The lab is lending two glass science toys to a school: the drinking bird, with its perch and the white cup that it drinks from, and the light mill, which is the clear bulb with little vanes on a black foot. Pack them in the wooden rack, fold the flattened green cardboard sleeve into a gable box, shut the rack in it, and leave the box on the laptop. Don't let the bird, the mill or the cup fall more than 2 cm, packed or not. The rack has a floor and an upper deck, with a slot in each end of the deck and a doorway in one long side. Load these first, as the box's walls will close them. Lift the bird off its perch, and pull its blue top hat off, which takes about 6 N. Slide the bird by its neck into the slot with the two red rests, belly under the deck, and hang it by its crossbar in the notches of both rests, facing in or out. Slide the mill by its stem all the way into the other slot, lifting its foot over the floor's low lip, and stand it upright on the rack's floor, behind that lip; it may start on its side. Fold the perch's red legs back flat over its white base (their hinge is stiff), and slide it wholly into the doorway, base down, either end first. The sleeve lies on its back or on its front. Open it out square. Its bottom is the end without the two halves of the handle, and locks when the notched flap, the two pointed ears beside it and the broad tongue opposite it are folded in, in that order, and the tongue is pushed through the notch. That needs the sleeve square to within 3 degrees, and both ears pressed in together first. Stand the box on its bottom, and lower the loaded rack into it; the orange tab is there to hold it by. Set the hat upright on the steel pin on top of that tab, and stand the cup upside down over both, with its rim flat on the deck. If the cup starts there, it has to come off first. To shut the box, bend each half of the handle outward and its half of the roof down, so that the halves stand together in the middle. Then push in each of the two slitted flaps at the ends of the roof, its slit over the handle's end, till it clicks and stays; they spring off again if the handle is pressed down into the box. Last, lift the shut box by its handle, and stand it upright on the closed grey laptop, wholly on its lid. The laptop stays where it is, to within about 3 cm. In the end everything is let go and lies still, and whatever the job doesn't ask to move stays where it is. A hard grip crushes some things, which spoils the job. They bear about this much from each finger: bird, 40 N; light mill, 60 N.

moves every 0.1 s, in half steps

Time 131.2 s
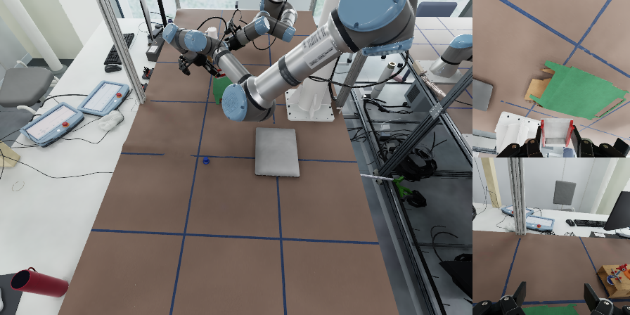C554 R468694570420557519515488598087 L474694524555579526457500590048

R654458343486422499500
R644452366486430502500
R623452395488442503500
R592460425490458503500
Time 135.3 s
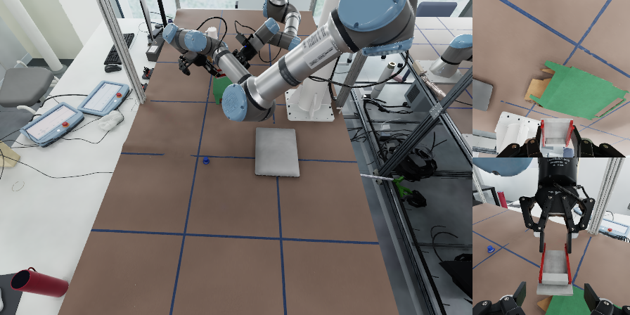C554 R486698531427559465457500590087 L474695524555579526457500590048

R502498501500502500460
R502498501500502500460
hold
R501500498500500500460
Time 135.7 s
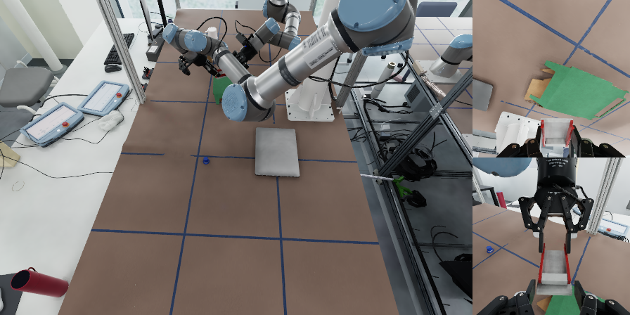C554 R486698531427559466458500591058 L474694524555579526457500590048

R501500498500500500460
R500500500500500500460
R500500500500500500460
R500500500500500500460
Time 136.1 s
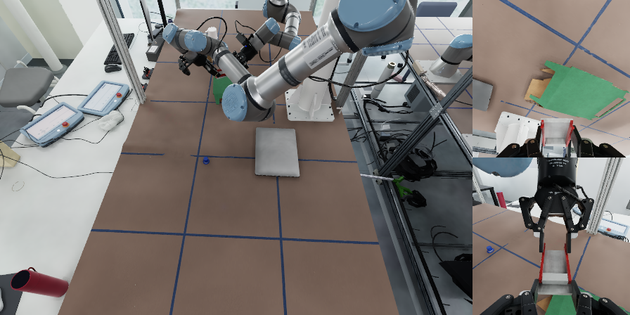C554 R486698531427559466458500591052 L474694524555579526457500590048

hold
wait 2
L500500500500500500519
L500500500500500500519
L500500500500500500519
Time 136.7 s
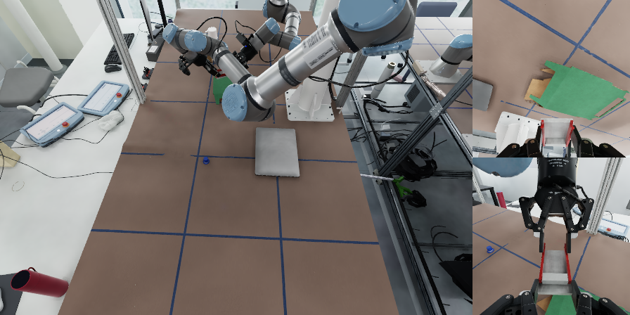C554 R486698531427559466458500591052 L474694524555579526457500590048

L500500500500500500519
L491466496500500500518
L482434491
L474400488500500500482
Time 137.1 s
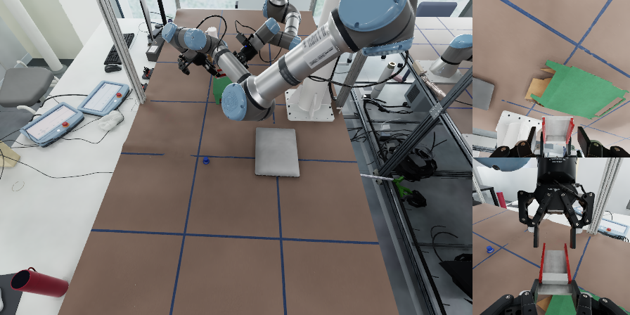C554 R486698531427559466458500591052 L473692523555579526457501590066

L470376487502500501482
L468366486502500501460
L466360485502500501460
L476392489502500501460
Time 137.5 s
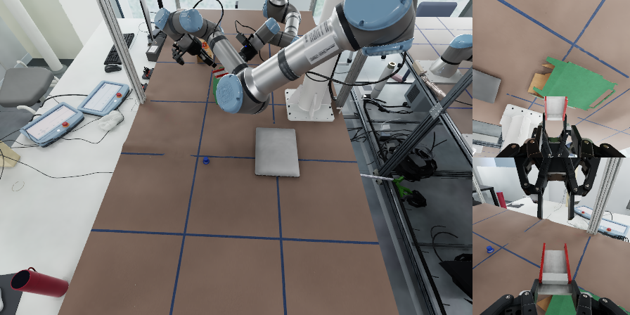C554 R486698531427559466458500591052 L469677521555579526457500590043

L482424494500500500460
L490454497500500500462
L496476499500500500474
L496488499500500500480
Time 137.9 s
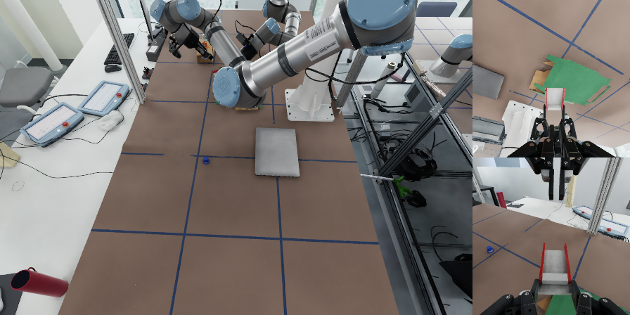C554 R486698531427559466458500591052 L468670521555579526457500590008

L497494500500500500489
L497496500
hold
hold
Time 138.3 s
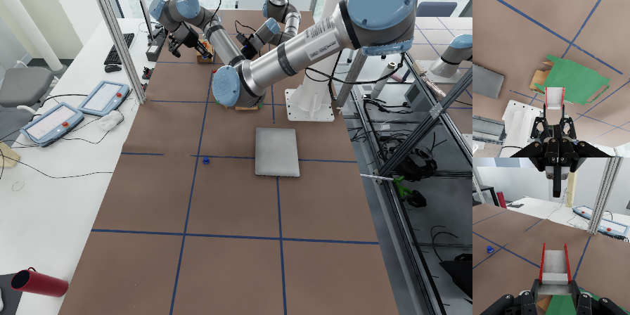C554 R486698531427559466458500591052 L467669521555579526457500590000

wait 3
R497512518
R487544563500506500490
R477588636500514500490
R467630721501524498490
R471614697501520498490
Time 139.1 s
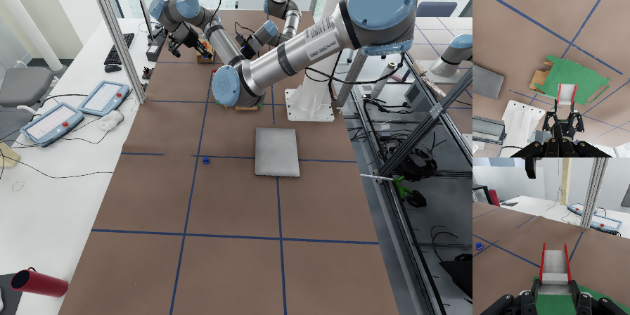C554 R484706544425559469462500593052 L467669521555579526457500590000

R471630759501526498490
R480594701500520500490
R484604759500526500490
R490576701500520500490
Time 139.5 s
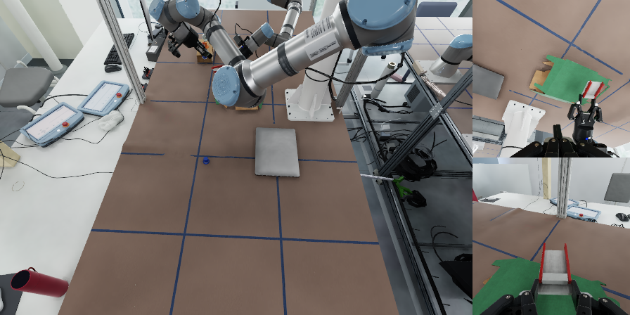C554 R481719571423559476471500596052 L467669521555579526457500590000

R495580755500524500490
R498558697500518500490
R505556735502522501490
R510546738502522501490
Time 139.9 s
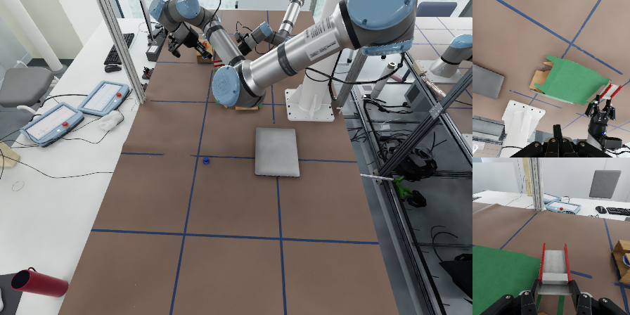C554 R481727597421559483479500598052 L467669521555579526457500590000

R512536712502518501490
R509524657500514500490
R508514599500508500490
R504508554
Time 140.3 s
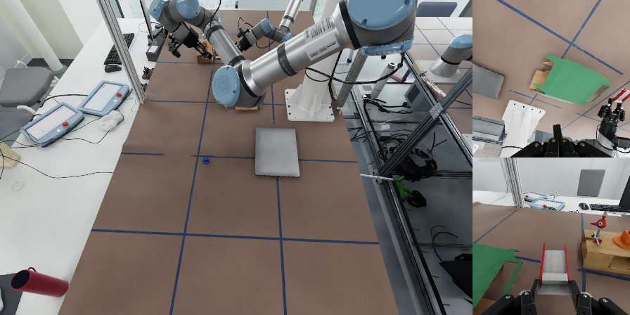C554 R482731618420559488486500599052 L467669521555579526457500590000

R502504527
R502504514
R501502508
R501502506
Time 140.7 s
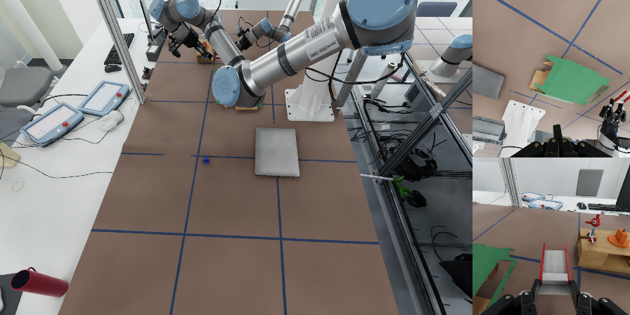C554 R482731620420559489486500599052 L467669521555579526457500590000

hold
hold
hold
hold
R493522542500504500490
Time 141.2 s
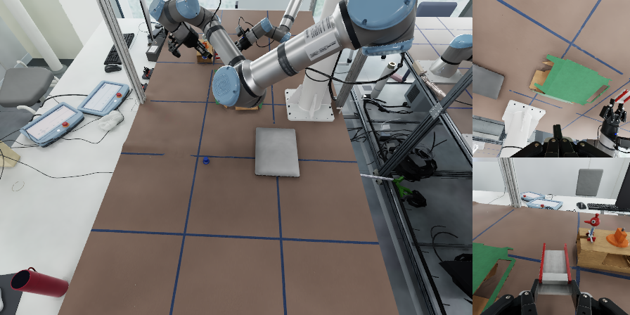C554 R482731621420559489486500599052 L467669521555579526457500590000

R486566648500514500490
R485602755500524500490
R488592734500522500490
R495582735500522500490
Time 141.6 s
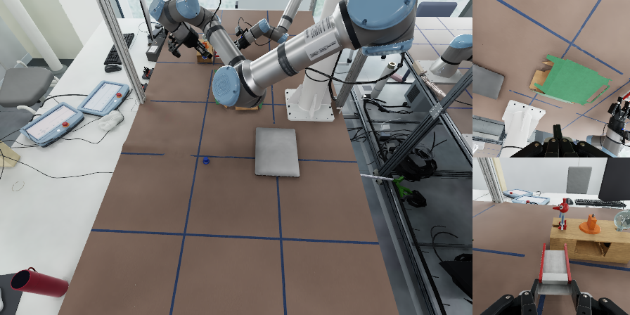C554 R480741642420559495493500600052 L467669521555579526457500590000

R501552664500516500490
R502530607500510500490
R502516560500506500490
R501506528
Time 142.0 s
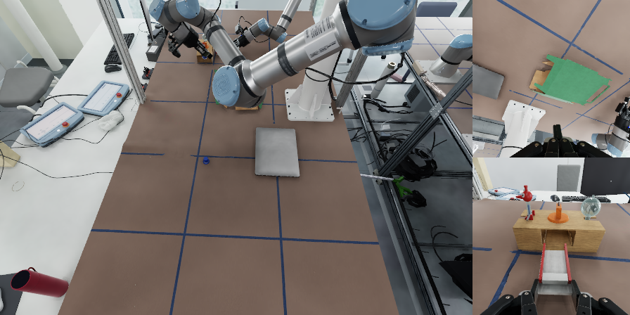C554 R480746658419559499499500600052 L467669521555579526457500590000

R500502513
R501500506
hold
hold
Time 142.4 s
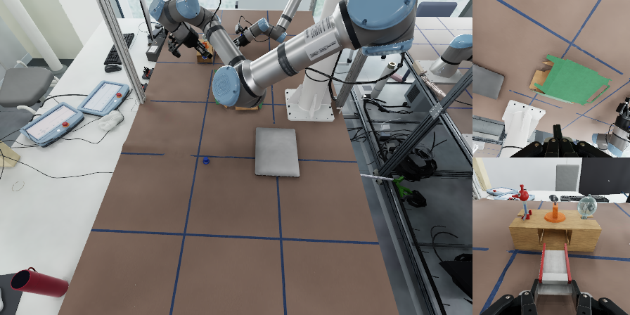C554 R480746659419559499499500600052 L467669521555579526457500590000

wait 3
R487500498
R475502496
R464502495
R461502495
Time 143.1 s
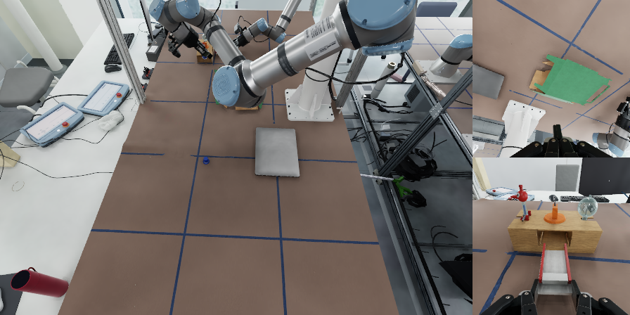C554 R478746659419559499499500600052 L467669521555579526457500590000

R458502496
R455502496
R454500498
R454500498
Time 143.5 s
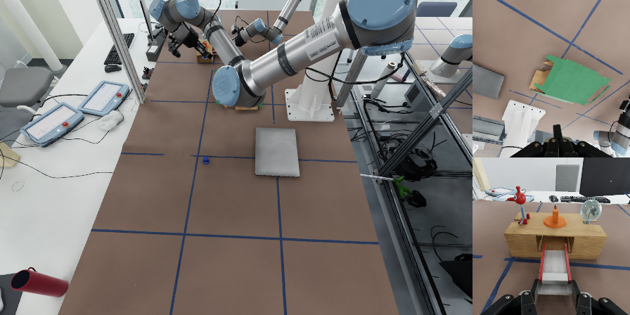C554 R473746659419559499499500600052 L467669521555579526457500590000

R454500498
R457500497
R464500498
R466500499
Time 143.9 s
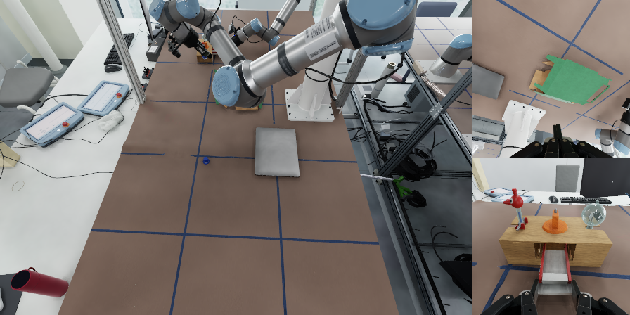C554 R468746659419559499499500600052 L467669521555579526457500590000

R468500499
R468500499
R471500498
R474500498
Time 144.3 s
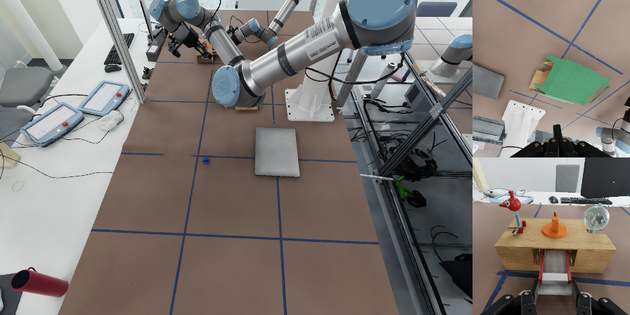C554 R465746659419559499499500600052 L467669521555579526457500590000

R477500497
R480500497
R481500498
R482502497
